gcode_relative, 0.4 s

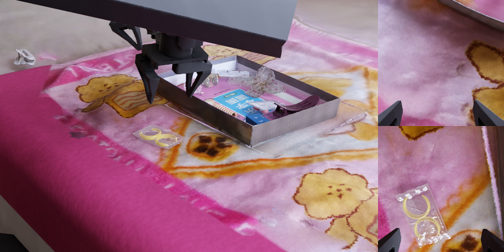R 440 28 86, -1 20 -98, 99 -15 -4, 75. L 563 315 94, 33 -20 -92, -86 -48 -21, 67. Camera -71 -758 491, 51 73 -45, 82 -58 0

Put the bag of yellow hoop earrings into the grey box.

T1 G91 G1 X-11.5 Y-1.1 Z-1.2 A0.9 B0.1 C8.1 S73.9
T2 G91 G1 X-30.3 Y36.7 Z-1.0 A2.2 B2.3 C-4.2 S67.9
